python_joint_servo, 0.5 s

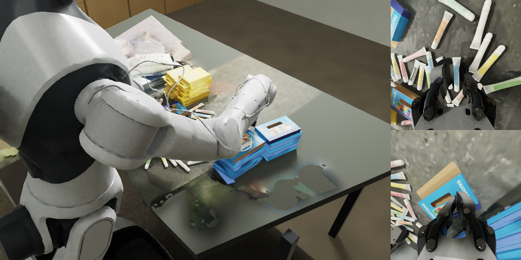R joints -31 -87 53 -40 -50 -8 68, 564 -64 28, 18 34 -92, 45 -86 -23, 0. L joints 55 -46 -16 -112 69 -7 -41, 309 44 23, 33 -49 -81, -94 -23 -24, 13. Camera -187 -634 844, 50 55 -67, 74 -67 0
right.servo_j([-0.544, -1.512, 0.930, -0.695, -0.868, -0.138, 1.184])
right.gripper.move(0.000)
left.servo_j([0.957, -0.807, -0.274, -1.950, 1.202, -0.114, -0.715])
left.gripper.move(0.013)

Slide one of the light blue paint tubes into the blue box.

right.servo_j([-0.542, -1.514, 0.930, -0.689, -0.868, -0.143, 1.181])
left.servo_j([0.965, -0.816, -0.266, -1.927, 1.211, -0.113, -0.695])
